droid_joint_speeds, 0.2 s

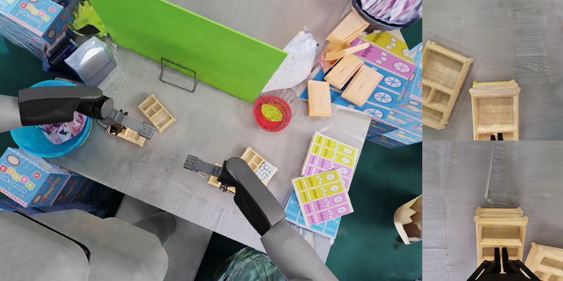R joints 39 51 -77 -107 -12 54 59, 290 -185 56, 0 0 -100, 100 0 0, 2. L joints -59 55 99 -102 -7 46 -47, 324 228 56, 0 0 -100, -100 1 0, 2. Camera 232 -151 1071, 16 7 -99, 38 -92 0

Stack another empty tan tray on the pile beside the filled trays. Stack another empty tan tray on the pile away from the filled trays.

[-0.04, -0.05, -0.01, 0.07, -0.02, -0.01, -0.06, 0.70, 0.05, -0.04, 0.00, 0.07, 0.01, -0.04, 0.04, 0.70]
